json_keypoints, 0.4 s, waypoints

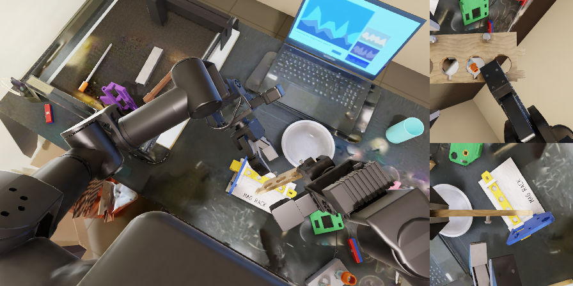R 360 -117 282, 25 17 -96, 45 85 26, 8. L 343 -43 252, -40 -88 -26, -67 8 74, 87. Camera 166 16 899, 24 13 -96, 49 -87 0
{"right": {"points": [330.4, -137.1, 397.0, 353.5, -129.3, 278.7, 366.2, -105.2, 286.1]}, "left": {"points": [390.5, 62.6, 283.4, 306.7, -38.3, 291.0, 378.4, -47.3, 212.4]}}

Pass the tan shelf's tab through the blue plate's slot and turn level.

{"right": {"points": [333.6, -156.5, 377.7, 354.4, -143.5, 259.8, 364.5, -127.1, 265.1]}, "left": {"points": [395.4, 77.5, 291.7, 322.0, -22.4, 281.6, 366.6, -28.7, 233.6]}}
